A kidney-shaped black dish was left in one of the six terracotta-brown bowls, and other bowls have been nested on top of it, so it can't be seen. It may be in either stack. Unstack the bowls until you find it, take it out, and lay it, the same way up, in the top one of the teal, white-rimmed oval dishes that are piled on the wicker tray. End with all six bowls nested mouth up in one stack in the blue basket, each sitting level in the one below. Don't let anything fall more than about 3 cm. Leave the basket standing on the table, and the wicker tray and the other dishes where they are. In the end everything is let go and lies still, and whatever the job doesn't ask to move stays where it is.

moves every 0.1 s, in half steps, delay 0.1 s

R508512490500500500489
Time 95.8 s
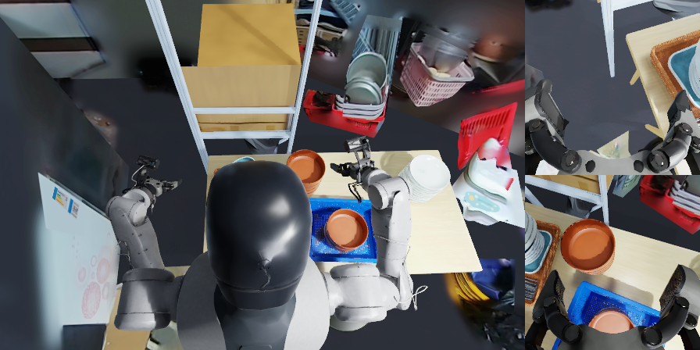C563 R571725376476558578595497532121e597737264 L403751371520558579597500475121e419748256

R514524482500500500489
R530552459493506502483e511492428
R544572443489512503488e508490406
R557590430484516499483
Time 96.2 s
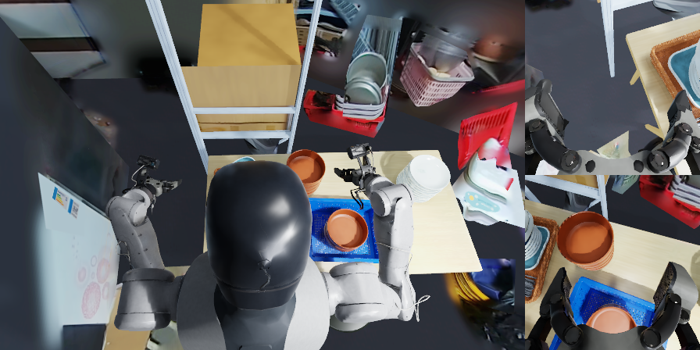C563 R576731371477559577595498530104e596737257 L403751371520558579597500475121e419748256

R558596426482520503488
R557598422482520504483
R557598422482520504488e473488409
R559596423481520506483e474482418
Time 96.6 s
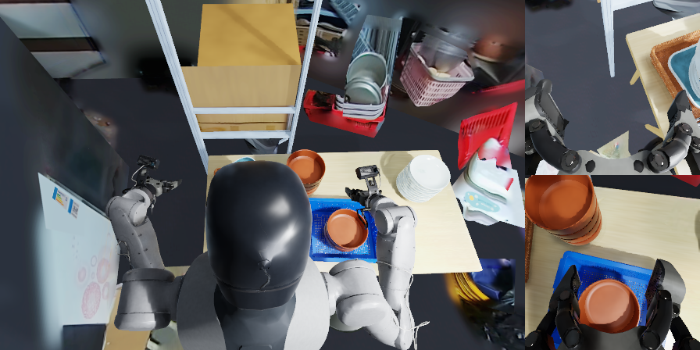C563 R587749356486567573598502517083e591738239 L403751371520558579597500475121e419748256

R562600420481520506488
R562598421483520507483
R559598423481520506488
R552586433485516506483
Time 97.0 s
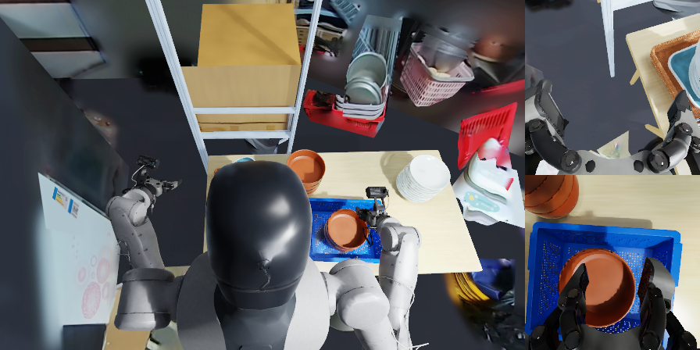C563 R599768342492575566600507504061e585735225 L403751371520558579597500475121e419748256

R545572441490512505488
R533552456493508502483
R523536470497504501488
R509516484499502502493
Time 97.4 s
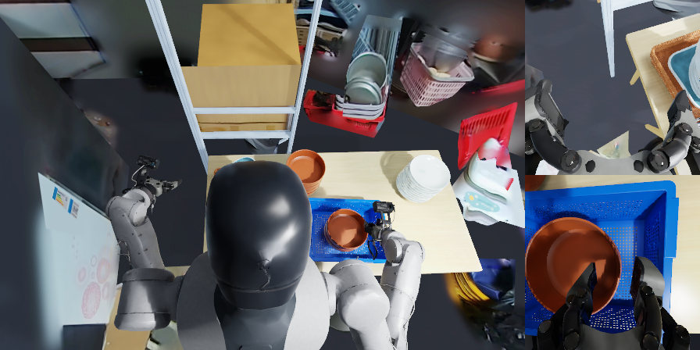C563 R607781332494578562599510497040e581734220 L403751371520558579597500475121e419748256

R505508491
hold
hold
R499516497
R497528497
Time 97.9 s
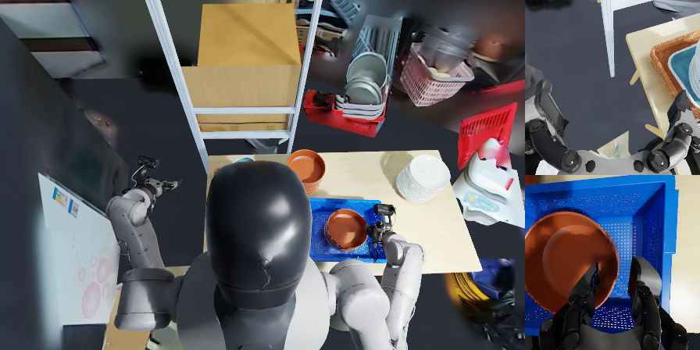C563 R608782331494578562599510496036e580734219 L403751371520558579597500475121e419748256

R492550497
R494560500
R494552498
R496536499
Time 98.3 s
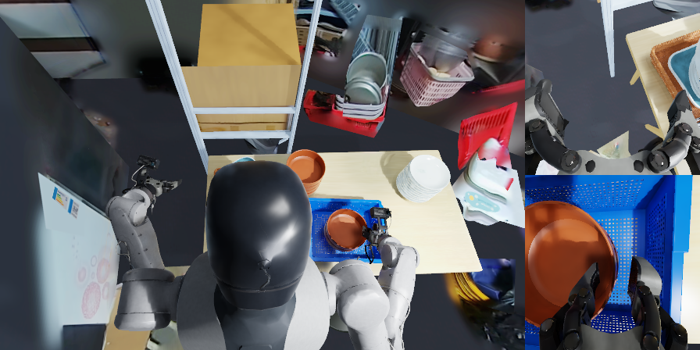C563 R607792330495579562599510496036e579735219 L403751371520558579597500475121e419748256

R497518501
R497506501
hold
hold
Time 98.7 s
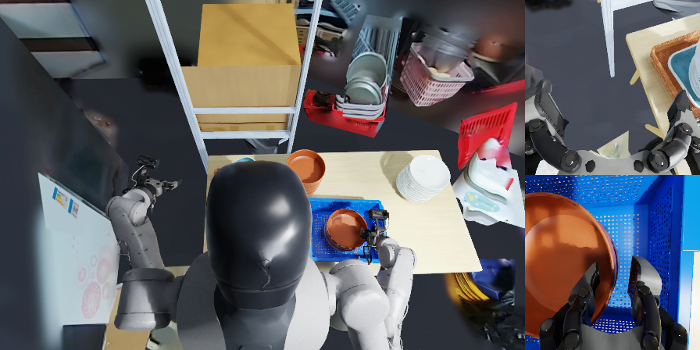C563 R607795330494579561599510496036e578736220 L403751371520558579597500475121e419748256

hold
R499500502500500500464
R500502500500500500464
R500502500500500500478
R500502500500500500490
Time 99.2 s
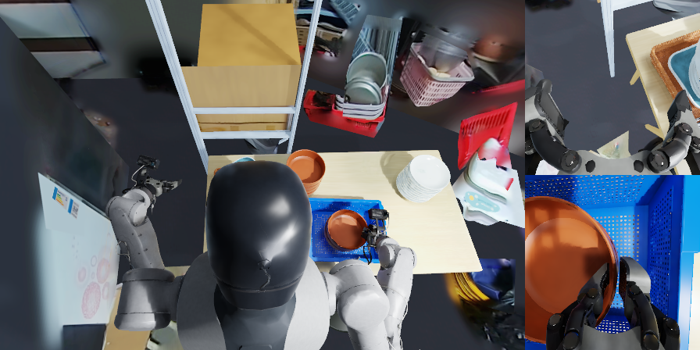C563 R607795330494579562599510496011e578736220 L403751371520558579597500475121e419748256

R501502498500500500490
R499502497500500500490
R499488497
R499476497
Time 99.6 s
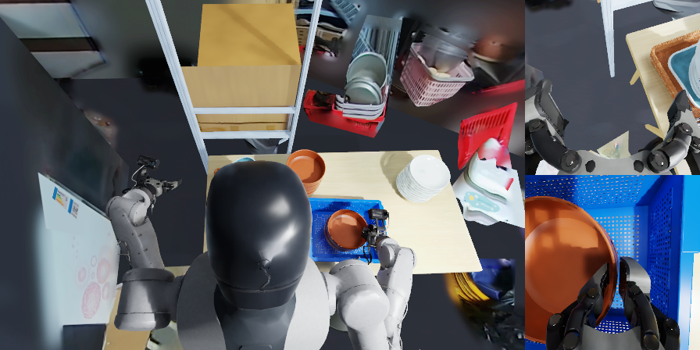C563 R607795330494579562599511496011e578736220 L403751371520558579597500475121e419748256

R497444501
R493420502
R458424499
R425442492
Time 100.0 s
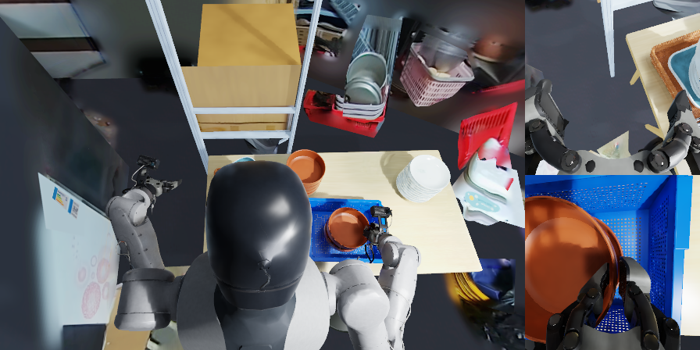C563 R604785330494579561599511495011e578734218 L403751371520558579597500475121e419748256

R415468489
R425484490
R446492493
R461492496
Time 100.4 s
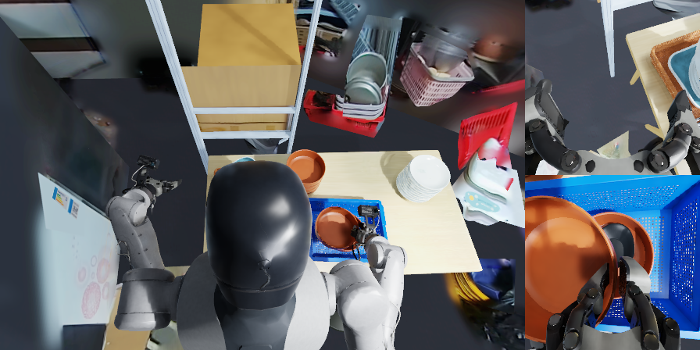C563 R589779327495579561599510495011e572733213 L403751371520558579597500475121e419748256

R484494499
R494496500
R499496502
R499496502
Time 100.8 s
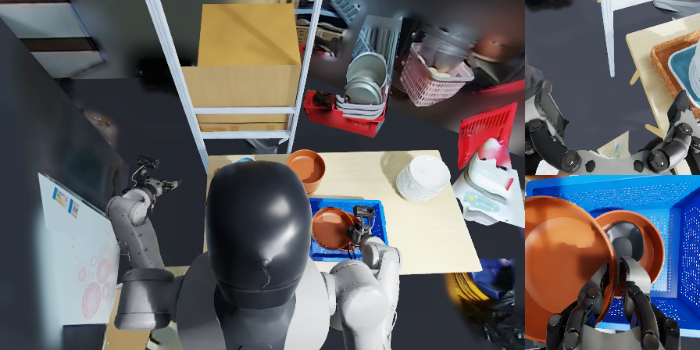C563 R587779327494579561599511496011e570733212 L403751371520558579597500475121e419748256

R499496502
R499496502
R499496502
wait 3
R500484500
R500468500
R499436508501494498490
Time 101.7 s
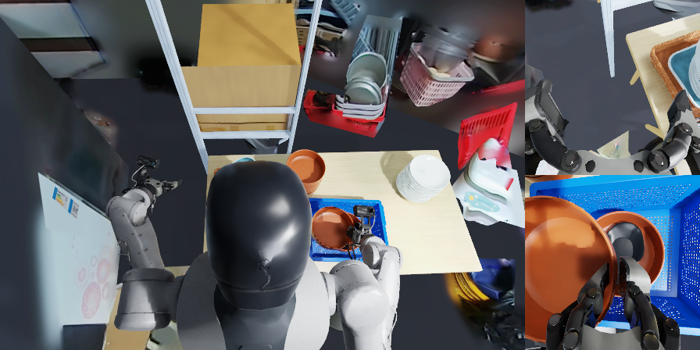C563 R586775327494579561599511496011e572733214 L403751371520558579597500475121e419748256

R498410514501488498490
R487416559503482497490
R479436594503480497490
R467458618503476499490e627492620
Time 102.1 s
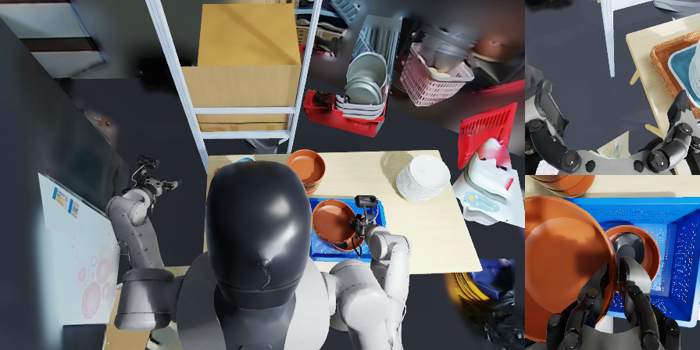C563 R584762333489579560599511504011e582733221 L403751371520558579597500475121e419748256

R466474623503476497490e625470626
R467486620500474494490
R467484620501474496490
R468480622501476498490
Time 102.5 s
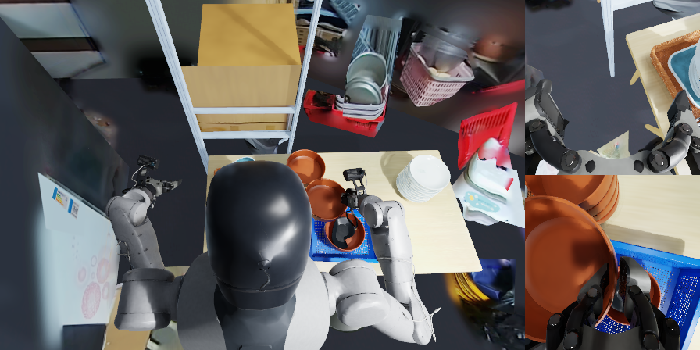C563 R574758360477579557597511524011e603730250 L403751371520558579597500475121e419748256

R467478624501478498490e539456637
R469476625503478497490e517462634
R474478624503478497490
R467476624502482501490
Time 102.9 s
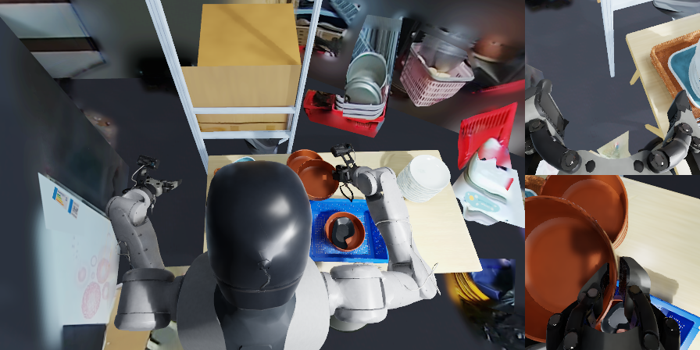C563 R568756381470579553592510538011e606725273 L403751371520558579597500475121e419748256

R461474624502484501490
R465494600501492503490
R472516577e467486563
R484530537e487490527
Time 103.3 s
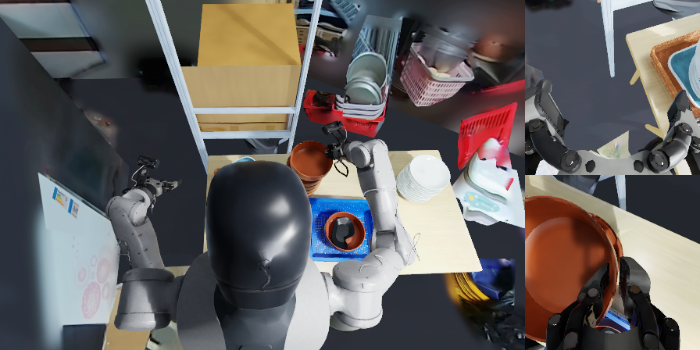C563 R562755402465579551588510546011e598724294 L403751371520558579597500475121e419748256

R496528511
R501516503
R500510500
hold
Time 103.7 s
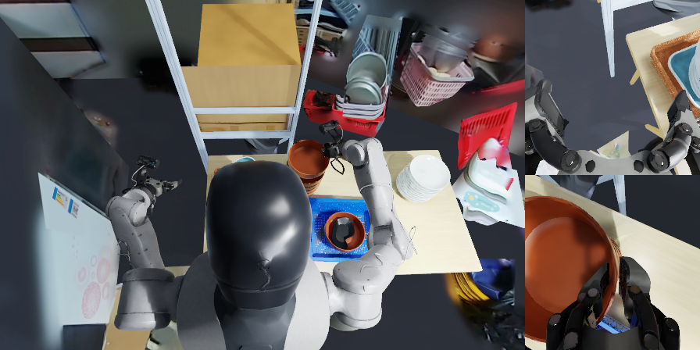C563 R561759405465579550588510546011e596723297 L403751371520558579597500475121e419748256

hold
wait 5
R500516500
R501534498
R502546494
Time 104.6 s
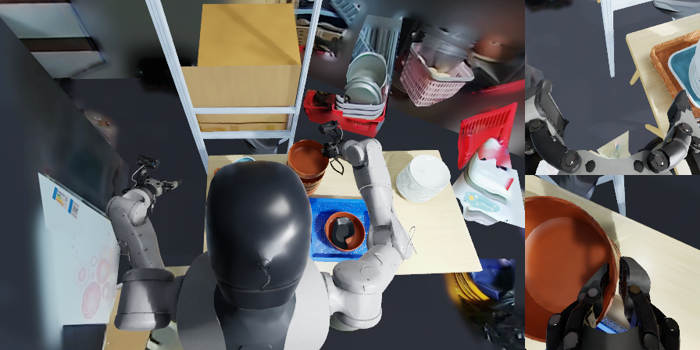C563 R561761406465578551588510546011e596724297 L403751371520558579597500475121e419748256

R501544496
R501526498
R499510497
hold
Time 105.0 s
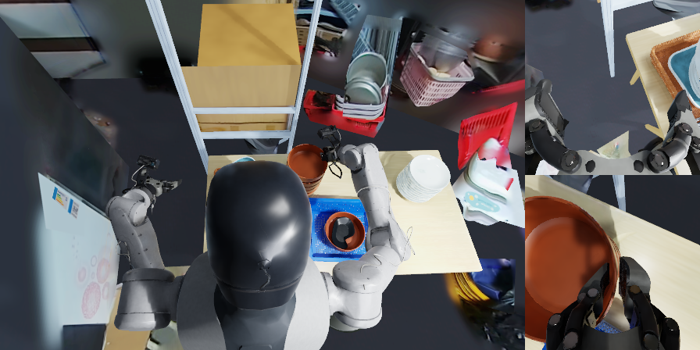C563 R561767405465579550588510546011e595725296 L403751371520558579597500475121e419748256

hold
R499486497500498500526
R499470497500498500526
R504430495503500499520
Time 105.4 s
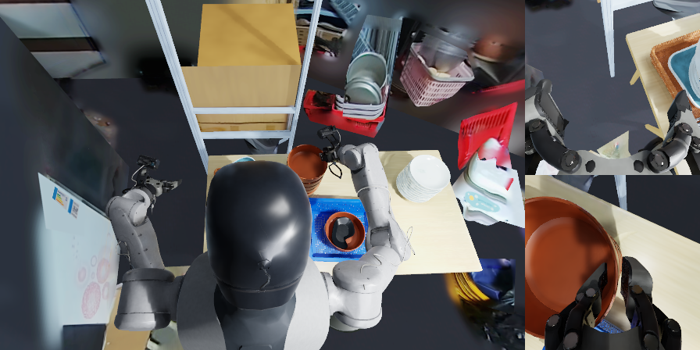C563 R561766405464579549588511546024e596725296 L403751371520558579597500475121e419748256

R509404490
R525438449
R539486408
R550538382
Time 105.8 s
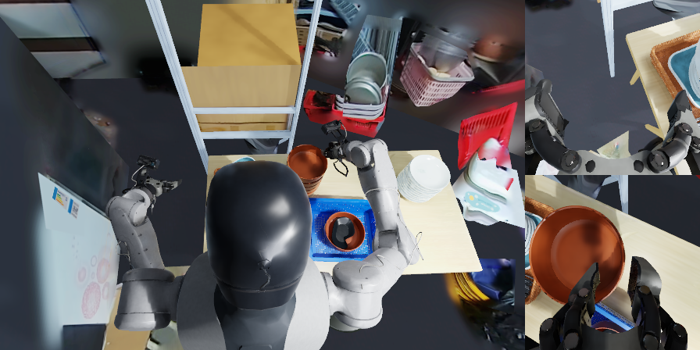C563 R562753398464578551588510547036e601722291 L403751371520558579597500475121e419748256

R548554381
R546564378
R547564377
R546564374495500496500
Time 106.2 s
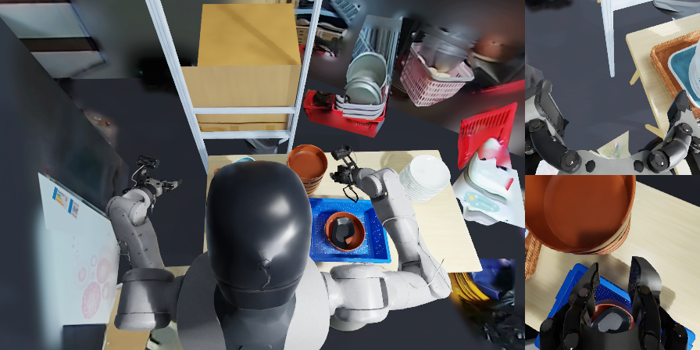C563 R571761376464577553588510546036e613717267 L403751371520558579597500475121e419748256

R544564373493498496500e513460384
R534558389492476493500e505474422
R527550406490456491500
R526532439490438484500
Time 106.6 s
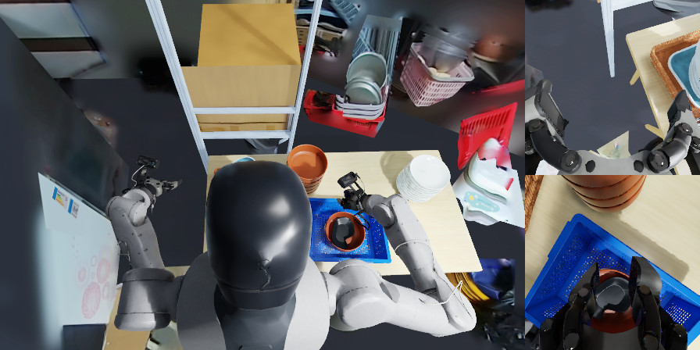C563 R577772353460579545581508558036e618708250 L403751371520558579597500475121e419748256

R520520460492426480500
R521514473497420476500
R521514473499420477500
R521512469506422475500
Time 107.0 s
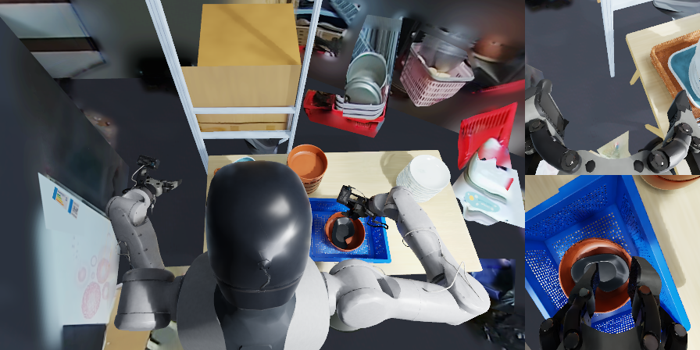C563 R580777343452586517539503592036e622697258 L403751371520558579597500475121e419748256

R520502485508458484500e506440538
R510498495500490494500
R505496504
R503496503
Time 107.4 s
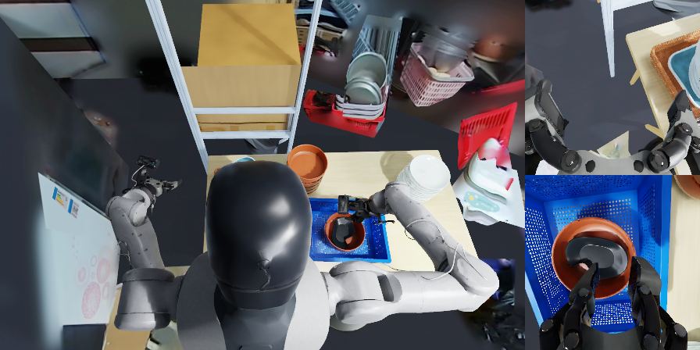C563 R582778340457590508514498599036e623688265 L403751371520558579597500475121e419748256

hold
hold
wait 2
R503504491502500494500
R506510483502500488500
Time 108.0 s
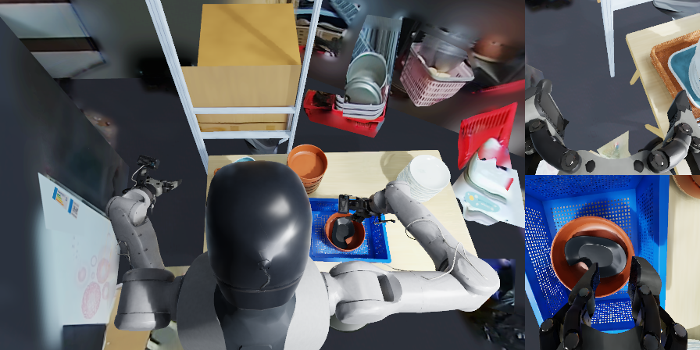C563 R582778341457590509515497599036e623686266 L403751371520558579597500475121e419748256

R514518463502486473500
R514522458506476464500
R511518455507454465500
R506516462512434470500e491456522
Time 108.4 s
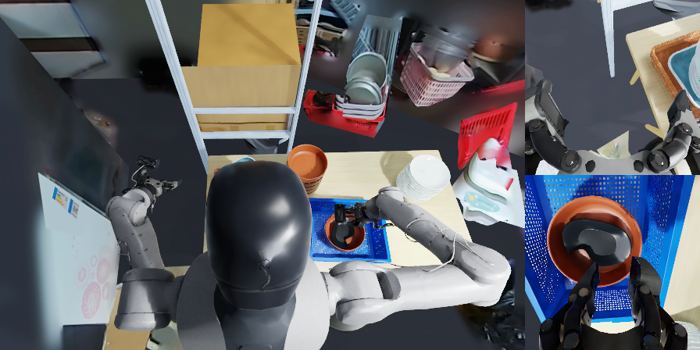C563 R585781335475596510500490599036e622674269 L403751371520558579597500475121e419748256

R506516464511428480500e489452528
R507518460507426485500
R511520461503426492500
R509520461497424497500
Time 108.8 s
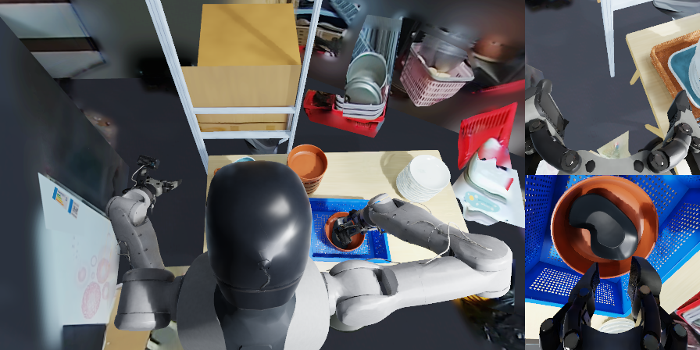C563 R586785329483598508448484584036e620666273 L403751371520558579597500475121e419748256

R514524469497426497500
R512528477499428497500
R510528482498440499500
R508526488496452499500
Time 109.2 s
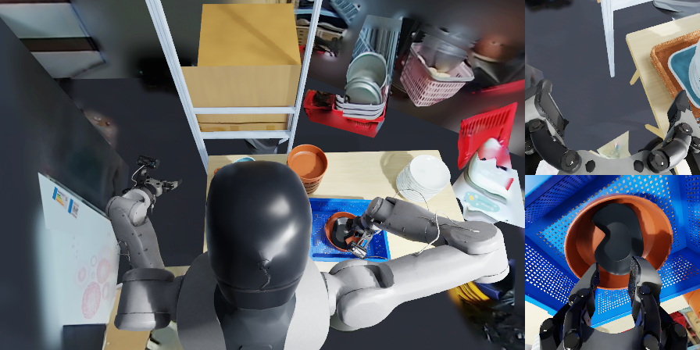C563 R587789323482598498412485544036e618663281 L403751371520558579597500475121e419748256

R506524496499470497500
R503522499499484497500
R503514499500492500500
R502504501
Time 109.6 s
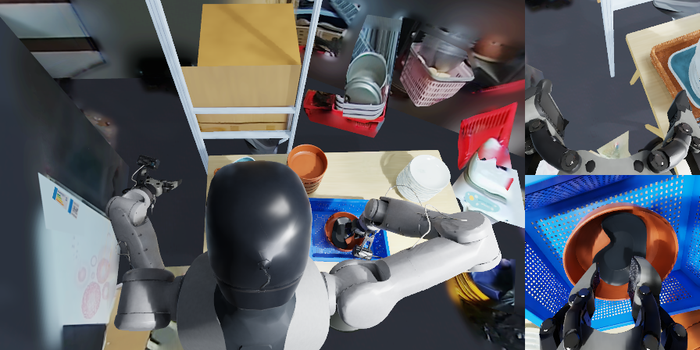C563 R588794322483598494404485525036e616665286 L403751371520558579597500475121e419748256

hold
hold
R503514499
R503526499
R499544497
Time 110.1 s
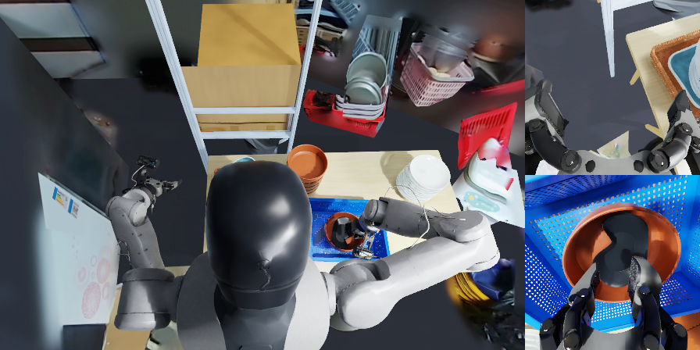C563 R588795322483598494404485525036e616666287 L403751371520558579597500475121e419748256

R499554497
R500554494
R500550494
R499538497
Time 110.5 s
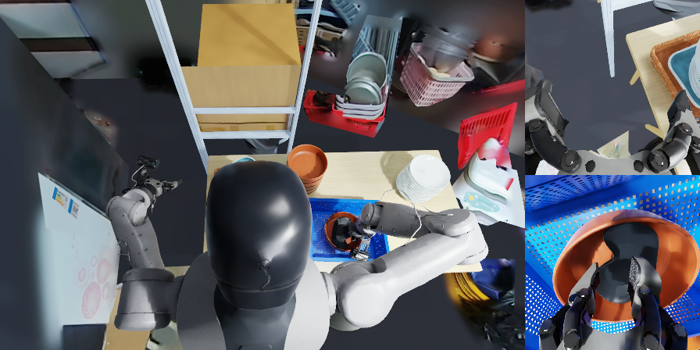C563 R588805322483598495404485525036e615673291 L403751371520558579597500475121e419748256

R499530497
R500516500
R501506498
hold
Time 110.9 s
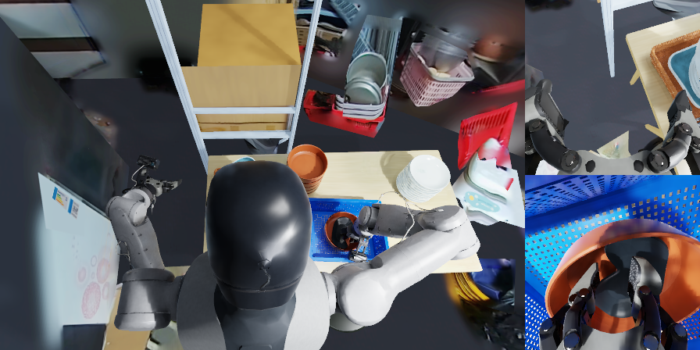C563 R588810322483598494404485525036e614676294 L403751371520558579597500475121e419748256

hold
R499500502500500500464
R499500502500500500464
R502502501500500500477
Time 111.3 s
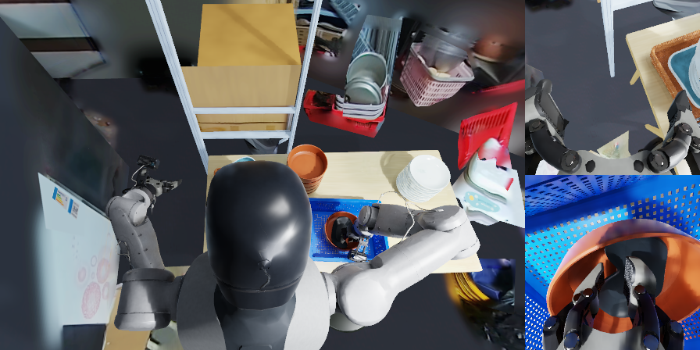C563 R588810322483598494404485525016e614676294 L403751371520558579597500475121e419748256

R501500498500500500485
R501500498499500497485
R501500498499500497486
hold
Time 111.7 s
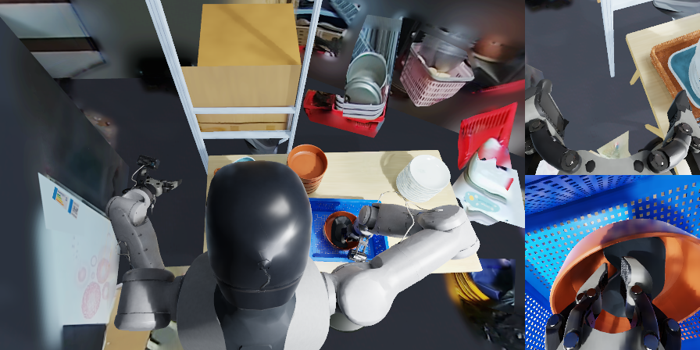C563 R588810322484598494404486525015e614676295 L403751371520558579597500475121e419748256

hold
hold
R499488497
R498476499
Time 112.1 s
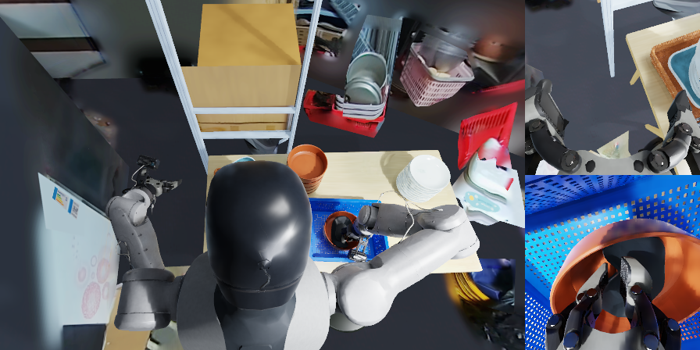C563 R588809322484599493404486525012e614675294 L403751371520558579597500475121e419748256

R499470502501500503489
R500468506502500501489
R501480504502502501489
R500492506
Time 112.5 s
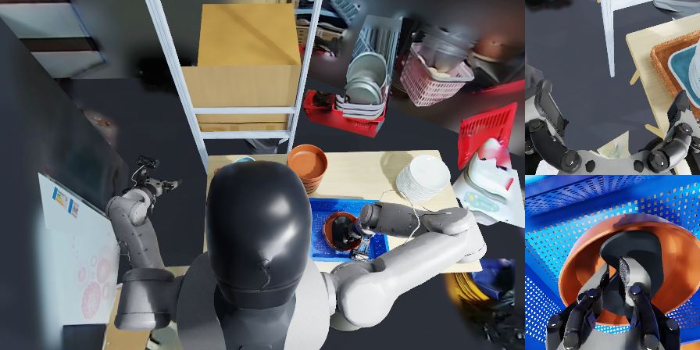C563 R588804322484598493404486525012e615672292 L403751371520558579597500475121e419748256

hold
hold
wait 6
R500484500
R500468500
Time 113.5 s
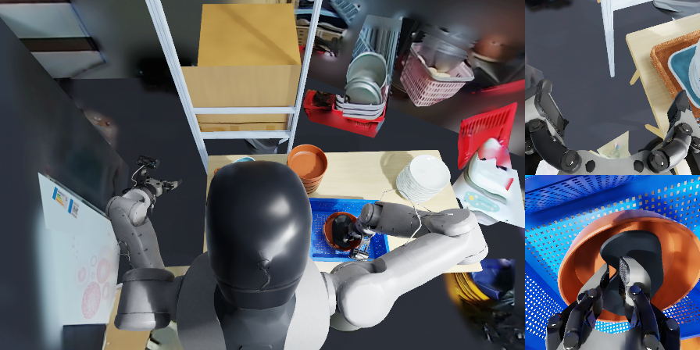C563 R588803322484598494404486526012e616671290 L403751371520558579597500475121e419748256

R497432503
R497404503
R494380511504502501490
R496368513504504501490
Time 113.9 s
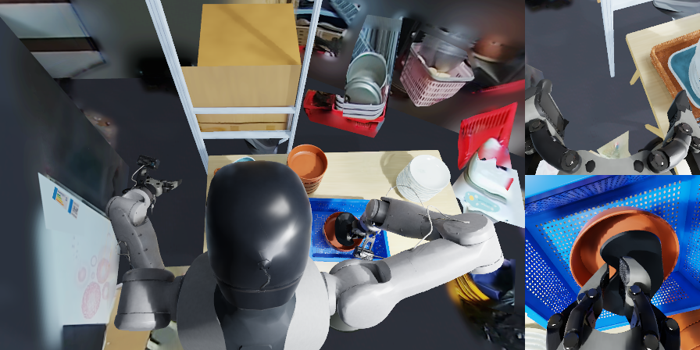C563 R588789321483598493405485527012e616661284 L403751371520558579597500475121e419748256

R478370522506506502490
R461378527506508502490
R427410537505506504490
R403440546506506502490
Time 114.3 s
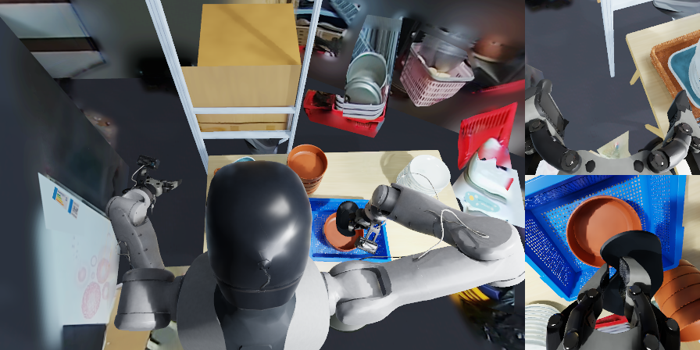C563 R581765325480598495407482532012e611646277 L403751371520558579597500475121e419748256

R381470547504506506490
R376492545502506507490
R372502542500506506490
R374506543501506504490
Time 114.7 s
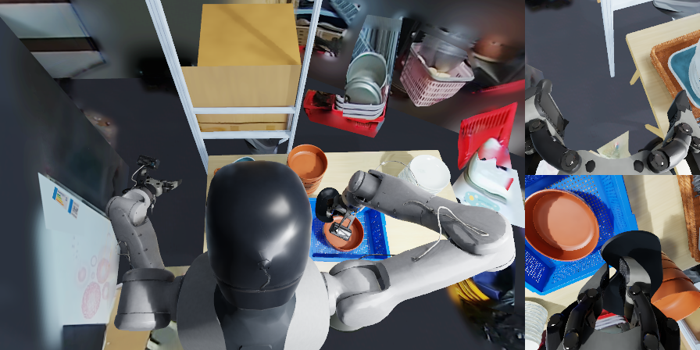C563 R558759335477597500410479538011e609648285 L403751371520558579597500475121e419748256

R379506542501504504490
R379506540501504504490e429496594
R379506542503506503490e415494590
R378506544504504501490
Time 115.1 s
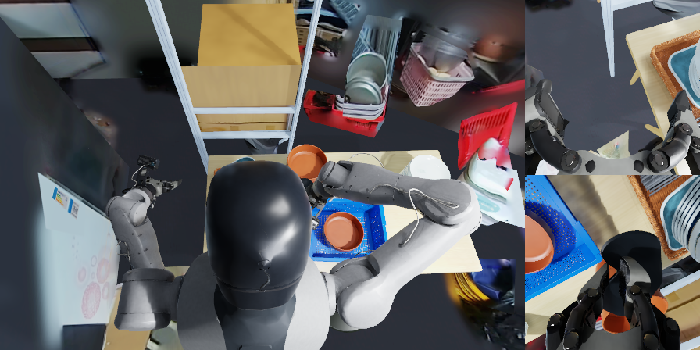C563 R533759345473596504414474544011e599650302 L403751371520558579597500475121e419748256

R376506543501504503490
R376506545501504503490
R374506545503506503490
R374506545503506503490
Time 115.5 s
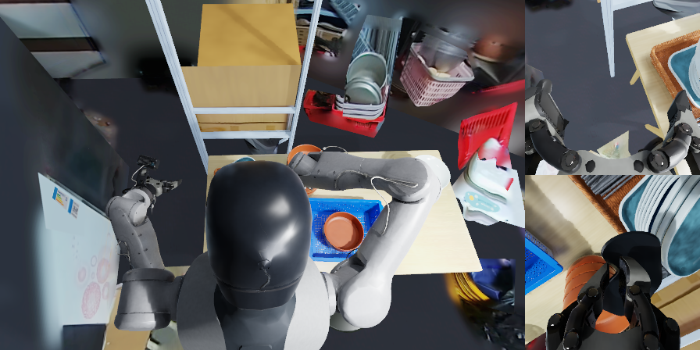C563 R509759355471595507417471549011e581652317 L403751371520558579597500475121e419748256

R375506541503504503490
R377504541503504503490
R392504534
R406504528
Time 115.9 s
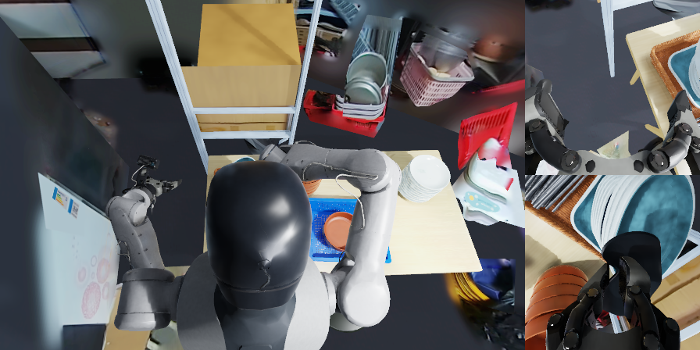C563 R485759365469595511421468552011e563656325 L403751371520558579597500475121e419748256

R436504517
R453504508499500502490e451504503
R476504503e471496499
R493502502
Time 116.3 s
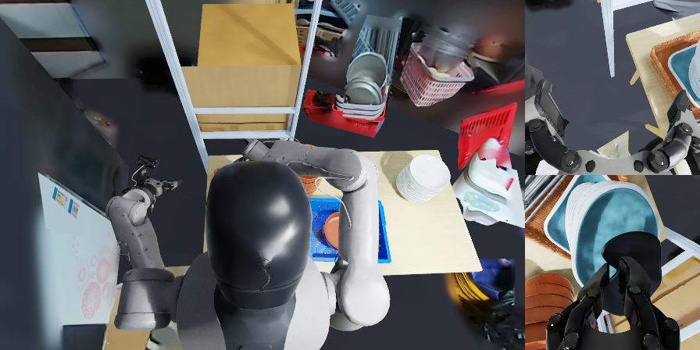C563 R474760369468594511421468552011e552659327 L403751371520558579597500475121e419748256

hold
hold
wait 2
R499514496
R501530492
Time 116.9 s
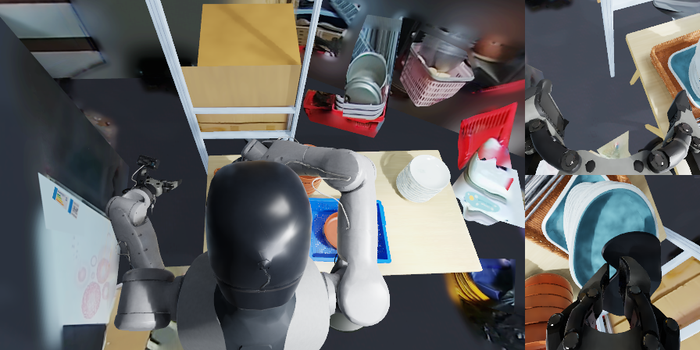C563 R473760369469594511421467552011e550659327 L403751371520558579597500475121e419748256

R503546492
R503552492
R502546494
R499538496
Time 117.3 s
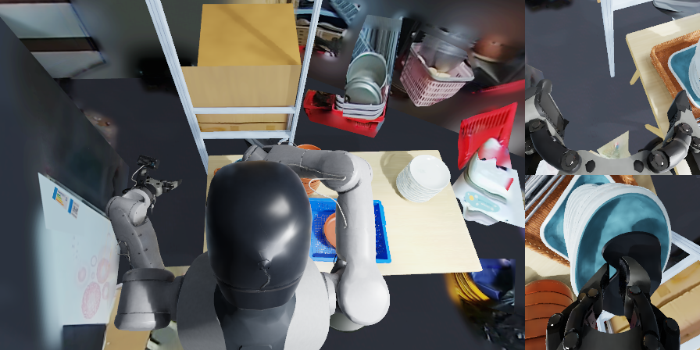C563 R473768368468594511421467552011e549663328 L403751371520558579597500475121e419748256

R499522497
R501508498
hold
hold
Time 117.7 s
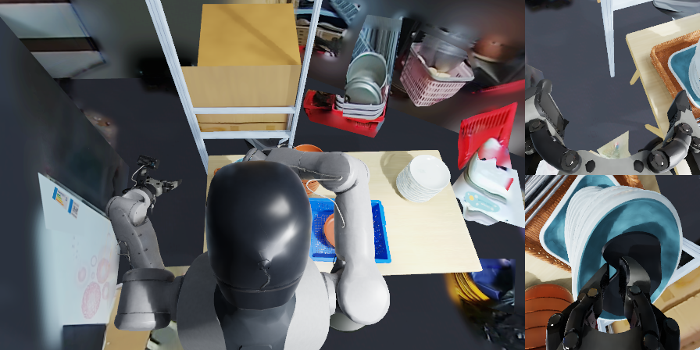C563 R473771368469594511421468552011e549665329 L403751371520558579597500475121e419748256

R503488497501500498514
R506474496501500498514
R525446496500504500511
R544430500497506501500
